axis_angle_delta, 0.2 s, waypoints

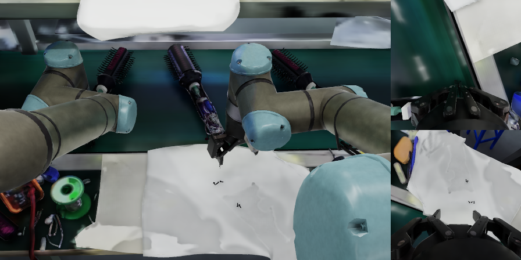R 556 -104 62, 0 0 -100, -35 94 0, 87. L 669 281 -18, -1 0 -100, -93 37 1, 4. Camera -11 23 880, 62 -3 -78, -3 -100 1

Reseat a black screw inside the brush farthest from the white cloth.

right position: 0.0 0.0 0.0; rotation: -0.12 0.97 -0.20 0.1
left position: 0.0 -0.1 1.3; rotation: -0.34 -0.91 0.22 0.1; gripper: 0.0
